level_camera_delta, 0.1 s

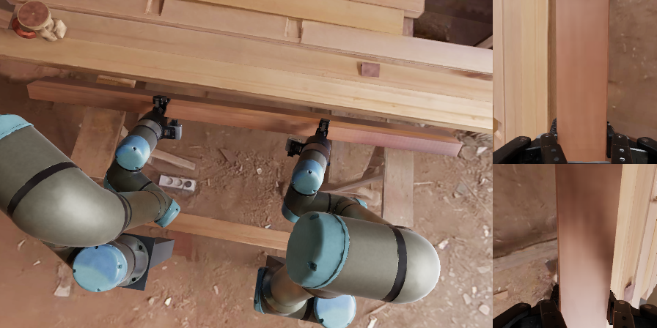R 325 1005 310, 37 68 64, 6 -70 71, 47. L -182 1038 384, 13 73 67, -7 68 -73, 47. Camera 1863, 8 98 19, 100 -8 0

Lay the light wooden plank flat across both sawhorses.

R500502505502500500459 L501500507503499499460
